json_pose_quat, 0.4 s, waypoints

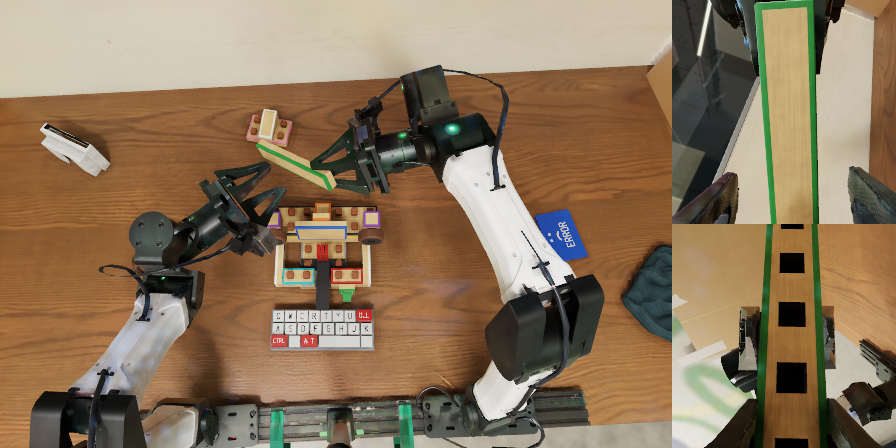R 358 10 316, -10 96 -26, -27 -27 -92, 31. L 359 90 293, 56 -82 8, -26 -27 -93, 55. Camera 48 -5 911, 35 0 -94, -4 -100 -1
{"right": {"position": [0.358, 0.010, 0.316], "rotation": [0.598, -0.788, 0.079, 0.123], "gripper": 0.031}, "left": {"position": [0.359, 0.090, 0.293], "rotation": [0.084, -0.316, 0.600, -0.730], "gripper": 0.055}}

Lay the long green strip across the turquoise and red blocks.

{"right": {"position": [0.356, 0.009, 0.320], "rotation": [0.600, -0.788, 0.075, 0.120], "gripper": 0.000}, "left": {"position": [0.382, 0.054, 0.299], "rotation": [0.080, -0.314, 0.598, -0.734], "gripper": 0.056}}
